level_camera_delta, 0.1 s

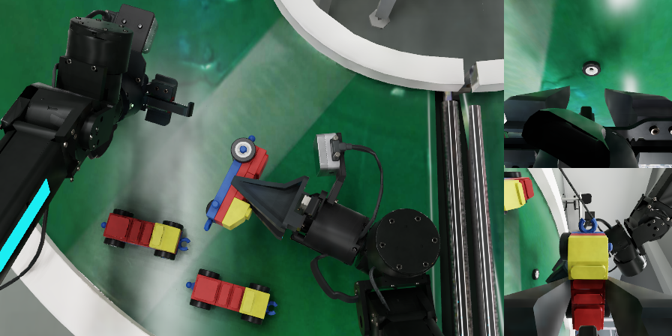R -12 614 132, -90 0 44, 0 -100 0, 31. L -143 698 294, 16 84 52, -95 0 30, 44. Camera 750, 0 97 24, 100 0 0

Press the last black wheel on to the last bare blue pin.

R500500500500500500486 L498505505502498500501
